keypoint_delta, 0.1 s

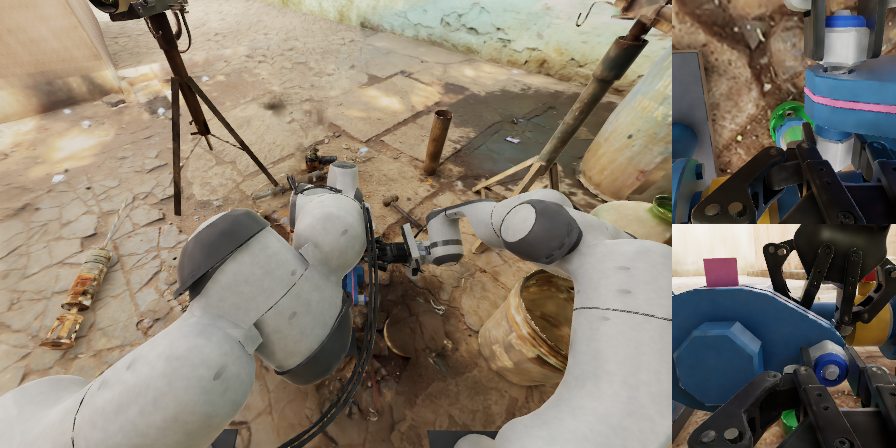R 77 747 494, -100 -3 -4, -4 2 100, 30. L 4 755 490, -4 98 -21, 2 -21 -98, 29. Camera 919, 0 76 64, 100 1 0

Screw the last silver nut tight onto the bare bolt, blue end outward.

R492503499498492535500512468 L508499499494506528495494472
